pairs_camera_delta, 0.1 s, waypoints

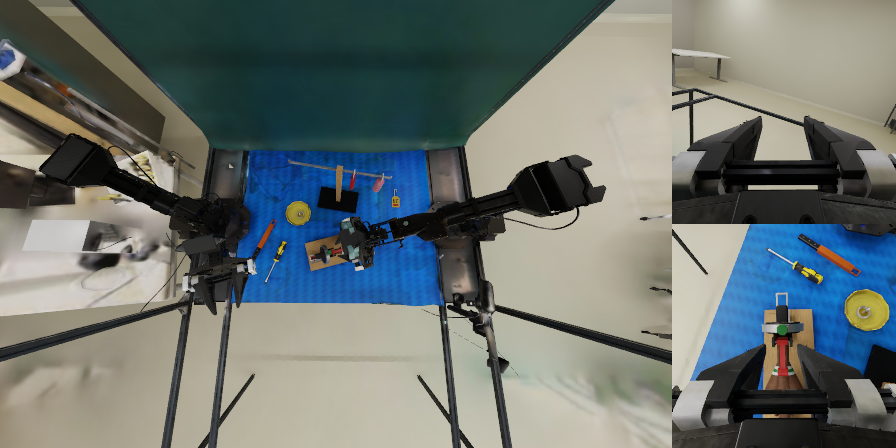R 11 81 599, -68 31 66, -25 -95 20, 33. L -259 194 443, 31 88 -35, -94 22 -27, 40. Camera 802, 0 -20 -98

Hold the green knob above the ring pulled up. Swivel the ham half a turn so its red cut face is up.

R: position x=-1 y=+2 z=-1 rotation rx=+0.4 ry=+0.5 rz=-0.3 grip=+1 | L: position x=+48 y=-12 z=+32 rotation rx=-16.5 ry=-25.7 rz=-8.6 grip=+1
